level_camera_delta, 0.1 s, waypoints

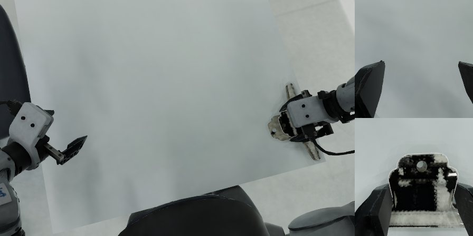R 240 702 150, -50 85 -15, -27 1 96, 61. L -209 614 127, 46 66 59, 81 -4 -58, 78. Camera 722, 0 97 23, 100 0 0

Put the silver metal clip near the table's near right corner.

R500500499500500500519 L500500500500501501502
